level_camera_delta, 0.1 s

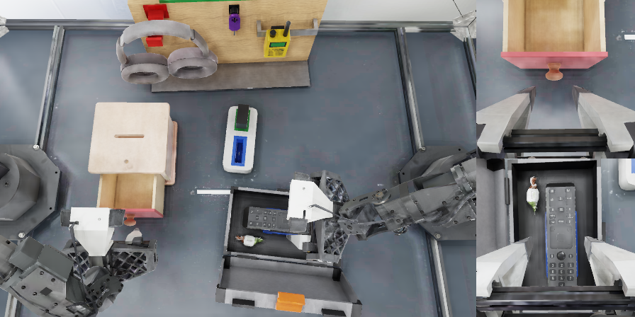R 110 693 95, -51 86 5, 11 0 99, 59. L -209 701 64, 0 82 58, 100 0 0, 42. Camera 792, 1 96 30, 100 -1 0

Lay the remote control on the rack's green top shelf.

R506529502500499499501 L500500500500500500501
